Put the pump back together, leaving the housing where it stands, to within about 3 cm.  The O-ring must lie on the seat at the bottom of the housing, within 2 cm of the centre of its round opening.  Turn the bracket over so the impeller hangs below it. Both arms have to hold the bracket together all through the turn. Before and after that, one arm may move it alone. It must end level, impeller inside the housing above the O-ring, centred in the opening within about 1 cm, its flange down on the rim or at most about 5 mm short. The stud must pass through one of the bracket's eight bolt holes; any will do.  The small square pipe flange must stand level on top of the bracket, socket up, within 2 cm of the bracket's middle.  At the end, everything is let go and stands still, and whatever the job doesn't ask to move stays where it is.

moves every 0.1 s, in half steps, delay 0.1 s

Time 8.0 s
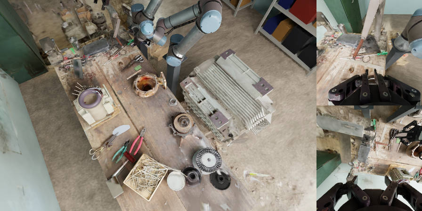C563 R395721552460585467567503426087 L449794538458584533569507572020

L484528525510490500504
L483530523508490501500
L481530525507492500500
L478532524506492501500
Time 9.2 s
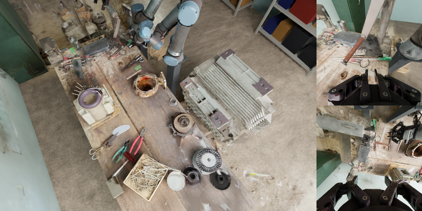C563 R395721552460585467567503426087 L442806546454581536562501578023

L471536522
L471536522
L475532520
L475530517
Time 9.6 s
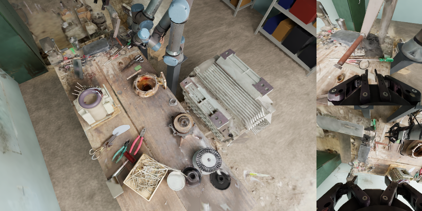C563 R395721552460585467567503426087 L439810549454581536562500579023

L475530517
L477528516
L477528516
L478526514
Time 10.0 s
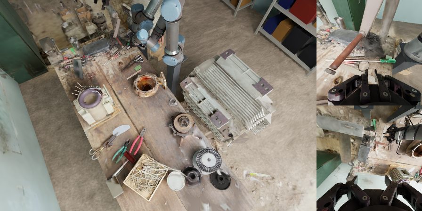C563 R395721552460585467567503426087 L436814551454581536562500579023

L480524513
L481520512
L483518511
L486516511
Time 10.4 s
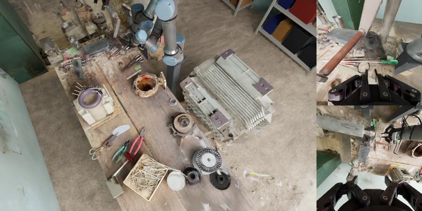C563 R395721552460585467567503426087 L434817552454581536562500579023

L487516510
L489514509
L489512509
L489510506
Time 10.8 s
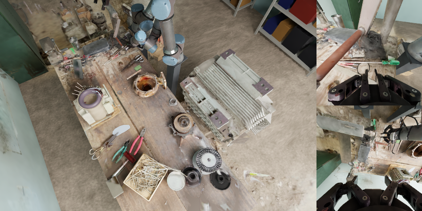C563 R395721552460585467567503426087 L432819553454581536562500579023

L489510506
L491510505
L492508506
L492508506
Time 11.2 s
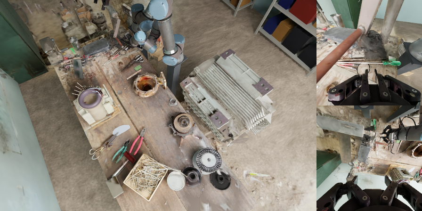C563 R395721552460585467567503426087 L431820554454581536562500579023

L494506505
L494506505
L494506505
L494506505
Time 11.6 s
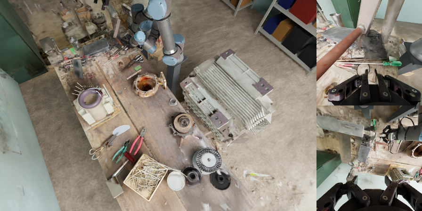C563 R395721552460585467567503426087 L431821554454581536562500579023

L494506505
L494506505
L494506505
L494506505
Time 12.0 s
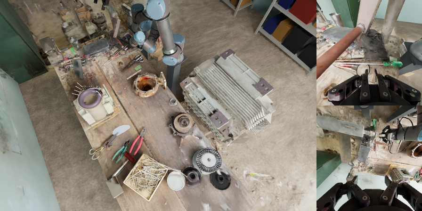C563 R395721552460585467567503426087 L430822554454581536562500579023

L494506505
L495504504
L497502502
hold
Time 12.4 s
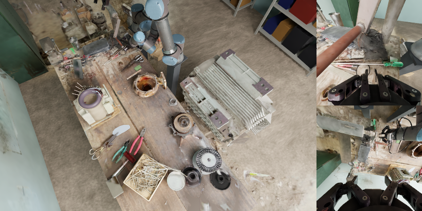C563 R395721552460585467567503426087 L430822555454581536562500579023

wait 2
L497502502
L494502502
L494504502
L494504502
L494504502
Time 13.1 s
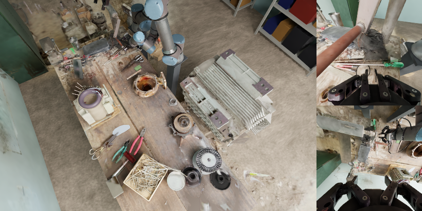C563 R395721552460585467567503426087 L429823555454581536562500579023

L495504504
L494504505
L494504505
L494504505
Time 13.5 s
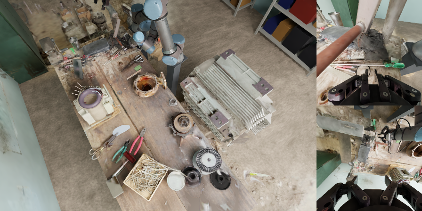C563 R395721552460585467567503426087 L428823556454581536562500579023

L494504502
L494504502
L494504502
L494504502
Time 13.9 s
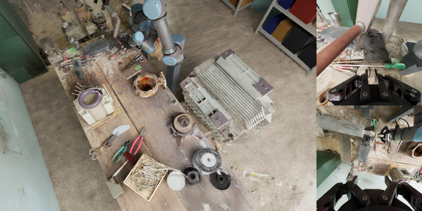C563 R395721552460585467567503426087 L427824556454581536562500579023

L494504502
L494504505
L494504505
L495504504
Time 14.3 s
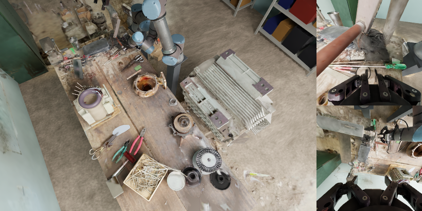C563 R395721552460585467567503426087 L427824556454581536562500579023

L495504504
L497504502
L496504501
L494504502
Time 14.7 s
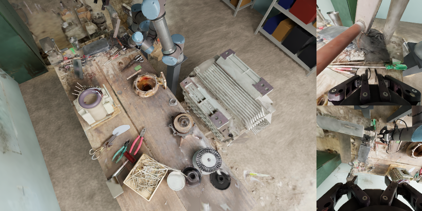C563 R395721552460585467567503426087 L426825557454581536562500579023

L494504502
L494506502
L495506504
L495506504
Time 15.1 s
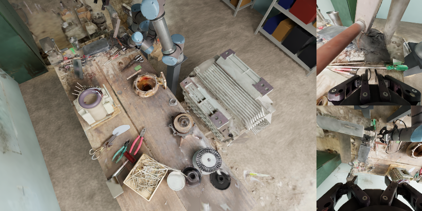C563 R395721552460585467567503426087 L425825557454581536562500579023

L495506504
L497506502
L497506502
L497506502
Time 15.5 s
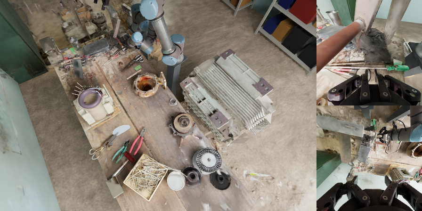C563 R395721552460585467567503426087 L425826558454581536562500579023

L498508501
L498508501
L498508501
L498508501
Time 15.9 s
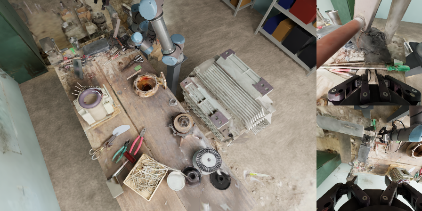C563 R395721552460585467567503426087 L425827558454581536562500579023

L500508500
L500508500
L500508500
L500506500
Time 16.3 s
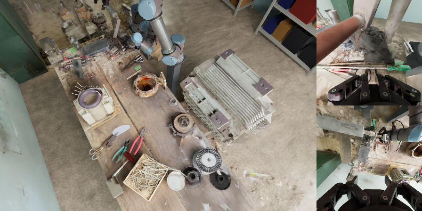C563 R395721552460585467567503426087 L424828558454581536562500579023

L500506500
L500506500
L500508500
L500500500
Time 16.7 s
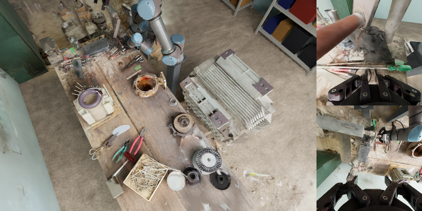C563 R395721552460585467567503426087 L424828558453581536562500579023

hold
L502498499
L502496499
L502494499
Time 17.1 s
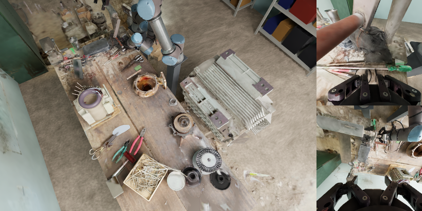C563 R395721552460585467567503426087 L424828558453581536562500579023

L500494500
L500494500
hold
hold
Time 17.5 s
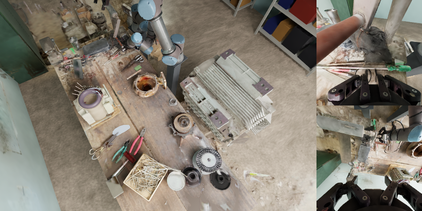C563 R395721552460585467567503426087 L424828558454581536562500579023

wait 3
L502502499
L502506499
L502506499500498500500
L502506499
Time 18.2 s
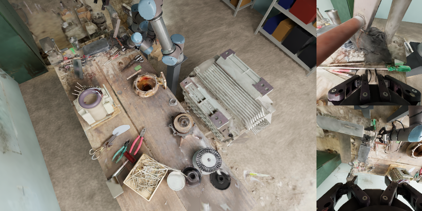C563 R395721552460585467567503426087 L424827558454581536562500579023

L502506499
L502504499
hold
L500502500500500500478
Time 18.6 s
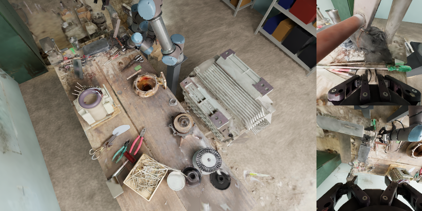C563 R395721552460585467567503426087 L424828558453581536561500579023

L500502500500500500478
L500502500500500500478
hold
L500500500500500500486
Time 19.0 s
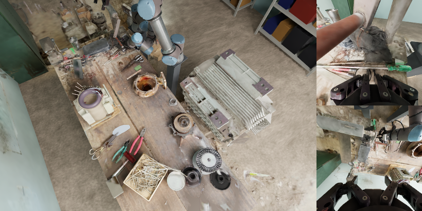C563 R395721552460585467567503426087 L424828558453581536561500579008

hold
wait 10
L503496498
L506490495
L516488488
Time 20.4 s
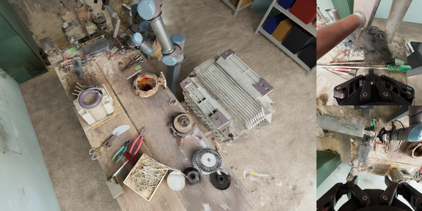C563 R395721552460585467567503426087 L424828558453581536561500579002

L522488483
L533480474
L542472470
L553458464
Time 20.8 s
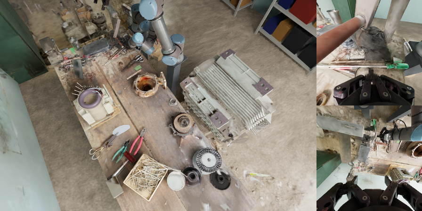C563 R395721552460585467567503426087 L427826556453581536561500579002

L561448461
L562446462
L557448466
L542462475
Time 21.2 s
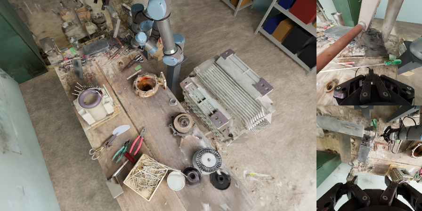C563 R395721552460585467567503426087 L434821552453581536561500579002

L528476484
L515488491
L508494494
L503498498
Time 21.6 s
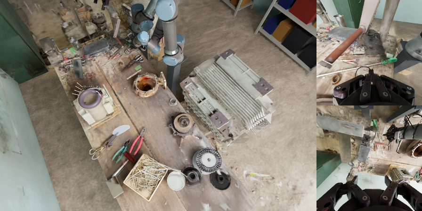C563 R395721552460585467567503426087 L438817549453581536561500579002

hold
hold
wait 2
L512482486
L523466474
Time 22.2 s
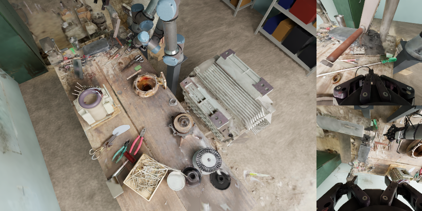C563 R395721552460585467567503426087 L438817549453581536561500579002

L547434449
L563408428
L577398403499506498498
L585394384499512496498
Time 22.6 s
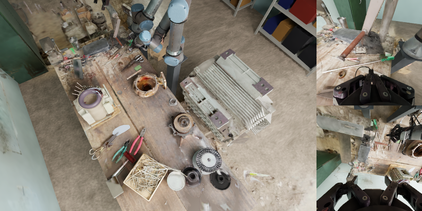C563 R395721552460585467567503426087 L442810544453581536561500579002

L568418408499512496498
L553440424499512496498
L537460444499510496498
L528472451499510496498
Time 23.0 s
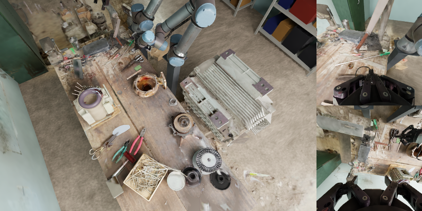C563 R395721552460585467567503426087 L451800532457582537565499576002

L523478454499510496498
L520482457499510496498
L520482457498510497498
L518484458498512497498
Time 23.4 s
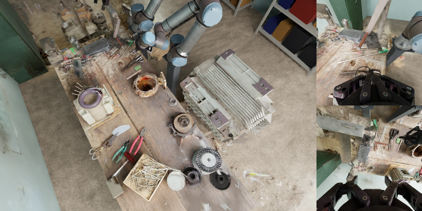C563 R395721552460585467567503426087 L454797526460583539568498573002

L518484458498510497498
L517486457498512494498
L517486457498512494498
L517488457498512494498
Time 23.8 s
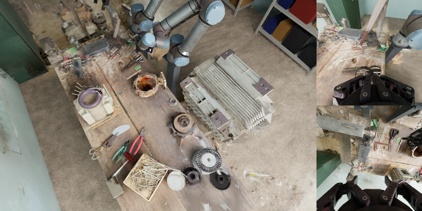C563 R395721552460585467567503426087 L456795521463584540571498570002

L517490457498512494498
L517490454498512494498
L517490454498512494498
L517490454498512494498
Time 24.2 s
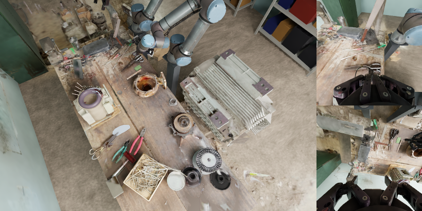C563 R395721552460585467567503426087 L459794516467585541575497567002

L516490455499512496498
L517490457499512496498
L517490457499512496498
L517490457498512494498
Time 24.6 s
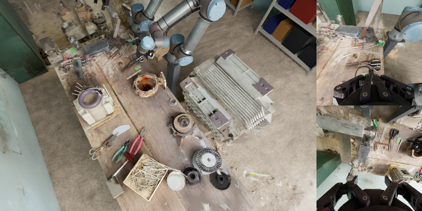C563 R395721552460585467567503426087 L461793510471586542578495563002

L517490454498512494498
L517490454498512494498
L517490454498512494498
L517490454498512494498
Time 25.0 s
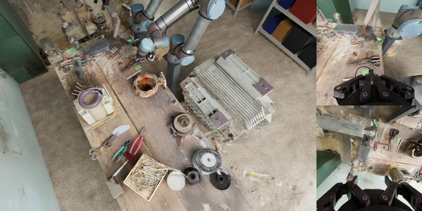C563 R395721552460585467567503426087 L463792505475587542581494559002

L516490455498512494498
L516490455498512494498
L517490454498512494498
L517490454498514494498
